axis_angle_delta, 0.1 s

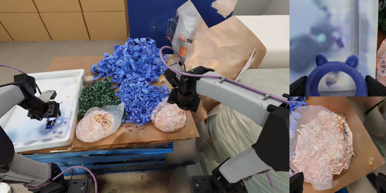R 302 -201 207, 37 -19 -91, -46 -89 0, 74. L 290 414 158, 29 4 -96, 7 -100 -2, 56. Camera -110 -19 726, 67 -1 -75, -2 -100 0

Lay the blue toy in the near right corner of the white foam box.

right position: 0.0 0.0 0.0; rotation: -0.63 0.77 -0.11 0.1; gripper: 7.5
left position: 1.1 2.2 -2.0; rotation: -0.22 -0.84 0.49 2.9; gripper: 5.2
